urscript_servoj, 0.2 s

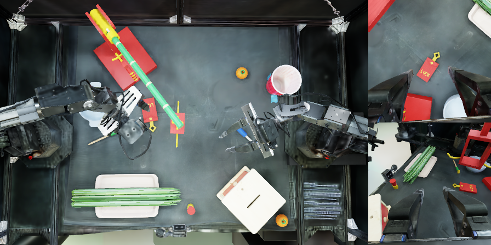R joints -25 -29 58 91 45 -115, -13 -131 230, -39 86 -33, 90 43 5, 33. L joints 19 -14 31 -24 52 77, 59 119 177, -19 -43 -88, -71 68 -18, 62. Camera -6 4 1005, 6 -2 -100, 0 -100 2
servoj([-0.4442, -0.5144, 1.0064, 1.5821, 0.7919, -2.0006]) # right
rq_move(119) # right
servoj([0.3355, -0.2394, 0.5497, -0.4173, 0.8989, 1.3358]) # left
rq_move(1) # left

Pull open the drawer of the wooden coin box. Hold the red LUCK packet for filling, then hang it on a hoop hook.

servoj([-0.5516, -0.3821, 1.0096, 1.5118, 1.0459, -2.1371]) # right
rq_move(115) # right
servoj([0.3161, -0.1295, 0.4931, -0.3458, 0.9434, 1.4414]) # left
rq_move(0) # left
